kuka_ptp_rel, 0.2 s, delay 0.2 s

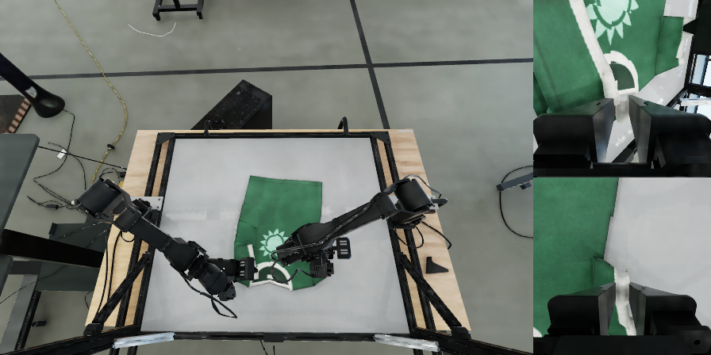R joints 20 118 87 -74 -5 -69, -124 -157 60, -1 -28 -96, -3 -96 28, 11. L joints -35 105 48 11 -27 67, -181 65 68, 1 -78 -63, -3 -63 78, 11. Camera -248 7 915, 42 2 -91, 0 -100 -2

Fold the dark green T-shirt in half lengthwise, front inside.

R: PTP_REL {A1 -0.03, A2 -0.08, A3 -0.13, A4 0.31, A5 -0.05, A6 -0.02}
R: GRIP(38.0)
L: PTP_REL {A1 -0.07, A2 -0.11, A3 0.09, A4 -0.30, A5 -0.07, A6 -0.16}
L: GRIP(38.1)
